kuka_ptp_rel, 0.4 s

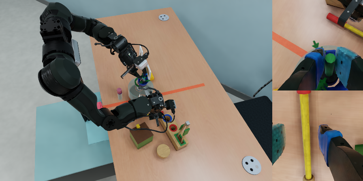R joints 33 21 -29 58 51 -12 -72, 327 -143 73, 8 26 -96, -8 -96 -27, 27. L joints -44 -28 64 106 -38 2 59, 310 -36 224, 46 -51 -72, -85 -48 -21, 8. Camera 122 -561 922, 15 55 -82, 96 -27 0

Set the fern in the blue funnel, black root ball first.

R: GRIP(26.3)
L: PTP_REL {A1 0.86, A2 -0.72, A3 0.22, A4 -0.68, A5 0.33, A6 -0.82, A7 -1.72}
L: GRIP(24.2)
